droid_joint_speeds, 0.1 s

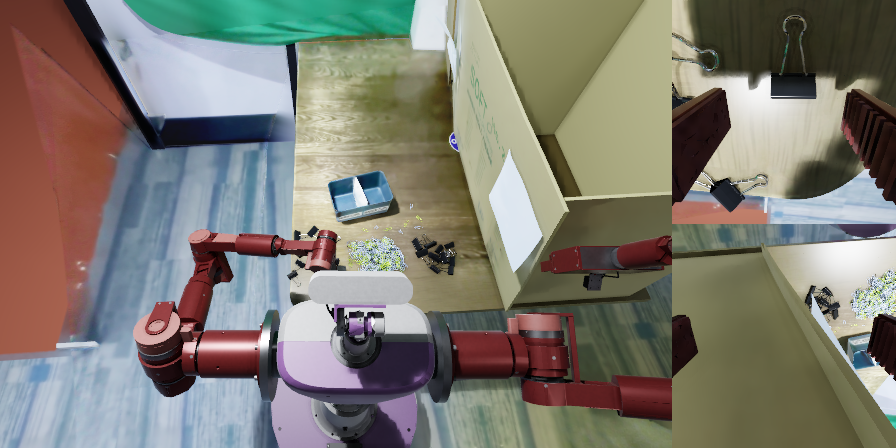R joints 109 22 -45 -115 136 114 -135, 186 -472 443, 31 5 -95, -2 100 5, 92. L joints 25 86 -9 -109 -68 104 -19, 304 60 55, 0 0 -100, -99 -14 0, 57. Camera -181 38 1262, 50 0 -87, 0 -100 0

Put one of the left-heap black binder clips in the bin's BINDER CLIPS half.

[0.00, 0.00, 0.00, 0.00, 0.00, 0.00, 0.00, 0.00, 0.07, -0.02, 0.11, -0.01, 0.09, -0.08, 0.04, 0.47]
